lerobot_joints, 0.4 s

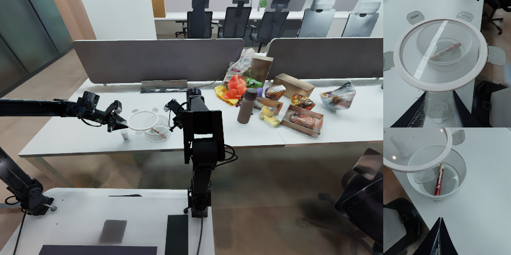R joints 2 82 60 -37 -31 -42, 344 -194 133, 38 53 -76, 81 -58 0, 0. L joints -22 96 62 -16 34 36, 356 62 118, 28 -72 -64, -93 -36 0, 33. Camera -218 -275 652, 72 0 -69, 1 -100 0
{"right_j1.pos": 2.1, "right_j2.pos": 82.1, "right_j3.pos": 60.1, "right_j4.pos": -36.9, "right_j5.pos": -31.0, "right_j6.pos": -42.4, "right_grip.pos": 0, "left_j1.pos": -21.9, "left_j2.pos": 95.8, "left_j3.pos": 62.1, "left_j4.pos": -16.2, "left_j5.pos": 33.7, "left_j6.pos": 35.5, "left_grip.pos": 38}

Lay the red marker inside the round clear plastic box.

{"right_j1.pos": 2.2, "right_j2.pos": 81.9, "right_j3.pos": 59.9, "right_j4.pos": -36.5, "right_j5.pos": -32.3, "right_j6.pos": -43.1, "right_grip.pos": 0, "left_j1.pos": -26.2, "left_j2.pos": 101.8, "left_j3.pos": 67.4, "left_j4.pos": -15.0, "left_j5.pos": 31.1, "left_j6.pos": 33.6, "left_grip.pos": 23}
